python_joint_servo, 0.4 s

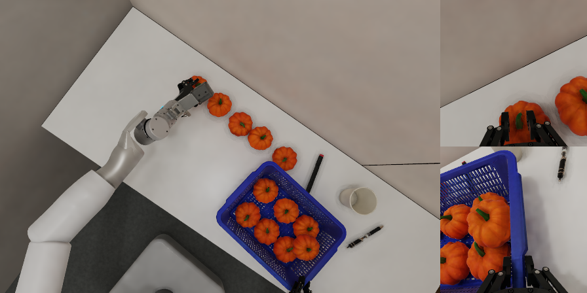R joints -4 23 -1 -122 65 45 -32, 463 -223 92, 78 19 -59, -6 -92 -38, 17. L joints -74 35 80 -35 -57 21 -5, 737 416 77, 79 9 -61, -18 -91 -36, 23. Camera 566 191 1012, 6 5 -100, 63 -78 0
right.servo_j([-0.074, 0.398, -0.026, -2.127, 1.133, 0.785, -0.566])
right.gripper.move(0.017)
left.servo_j([-1.286, 0.608, 1.391, -0.603, -1.002, 0.367, -0.087])
left.gripper.move(0.023)

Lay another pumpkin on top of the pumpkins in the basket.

right.gripper.move(0.000)
left.servo_j([-1.289, 0.515, 1.405, -0.430, -0.986, 0.313, -0.144])
left.gripper.move(0.021)
